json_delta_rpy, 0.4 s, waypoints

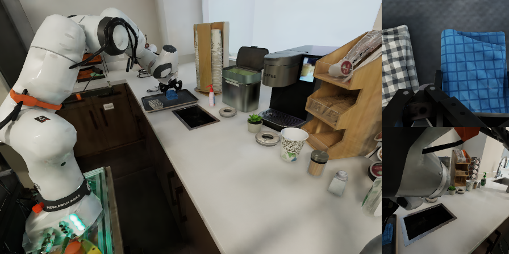R 557 575 85, 7 52 -85, 98 -18 -2, 68. Camera 202 -547 484, 34 80 -49, 90 -43 -9

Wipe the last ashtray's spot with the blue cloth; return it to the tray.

{"arm": {"position": {"x": 14.1, "y": 27.1, "z": -33.9}, "rotation": {"roll": -0.6, "pitch": -1.0, "yaw": -1.4}, "grip": 0.32}}
